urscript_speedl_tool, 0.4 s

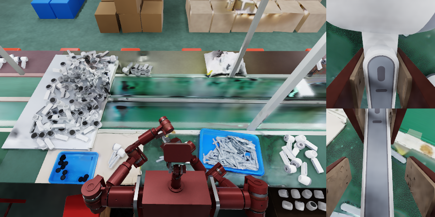R 8 1229 539, -34 72 60, 87 0 49, 50. L -17 1231 582, -2 100 6, 88 -1 48, 21. Camera 1363, -1 82 57, 100 1 0

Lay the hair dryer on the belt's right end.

speedl(in_tool([-0.001, 0.003, 0.020, 0.00, -0.01, -0.01]), a=5) # right
rq_move(255) # right
speedl(in_tool([0.000, 0.000, 0.000, 0.00, 0.00, 0.00]), a=5) # left
rq_move(255) # left
